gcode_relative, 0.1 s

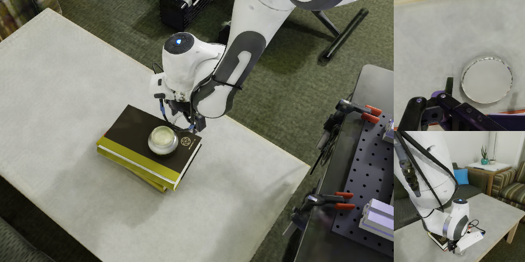R 570 -95 19, -2 -1 -100, -94 33 1, 89. Camera 272 433 1001, 22 -45 -86, -90 -44 0

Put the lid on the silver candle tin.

G91 G1 X0.1 Y0.1 Z-0.4 A0.0 B0.0 C0.0 S88.8
